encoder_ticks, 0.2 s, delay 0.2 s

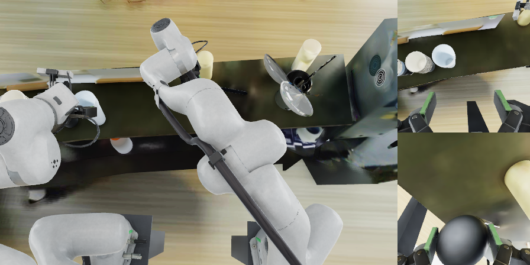R joints 53 45 -27 -76 7 102 -41, 575 26 135, -12 -31 -94, 94 -33 -1, 78. L joints 5 -64 6 -162 1 127 11, 348 361 396, 49 0 -87, 0 -100 -1, 91. Camera 14 -11 1188, 33 1 -94, 5 -100 1
2655,2565,1739,1180,2130,3213,1587,78,2105,1324,2115,210,2063,3497,2172,91

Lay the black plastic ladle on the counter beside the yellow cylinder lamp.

2627,2679,1779,1274,2164,3255,1635,38,2105,1324,2115,210,2063,3497,2172,91
